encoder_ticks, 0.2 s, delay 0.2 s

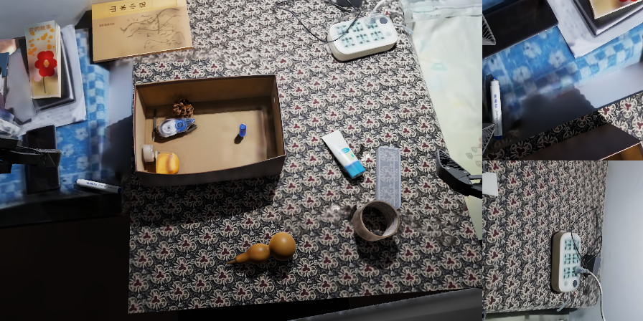R joints 26 -11 -32 -156 -3 71 42, 373 -327 225, 80 22 -56, 27 -96 -1, 108. L joints -23 72 -7 -108 83 88 7, 411 420 194, 31 -11 -94, -33 -95 0, 71. Camera 156 72 842, 31 -2 -95, -7 -100 0
2339,1924,1683,270,2011,2855,2530,108,1783,2869,1963,816,2996,3046,2124,71

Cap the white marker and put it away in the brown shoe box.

2339,1924,1683,270,2011,2855,2530,108,1688,2883,1862,843,2944,3067,2058,66
